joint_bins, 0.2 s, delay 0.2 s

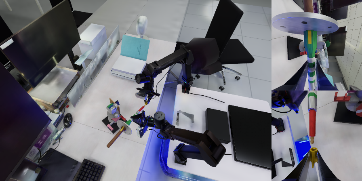R joints 43 108 98 -59 -24 -23, 276 35 146, -7 50 -86, 92 -29 -25, 19. L joints -31 63 19 36 -29 -82, 333 198 171, 98 -3 -20, 19 -20 96, 18. Camera 201 627 1023, 16 -60 -79, -97 -26 0

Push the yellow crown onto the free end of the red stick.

128 128 129 127 128 128 0 128 128 128 128 128 128 0
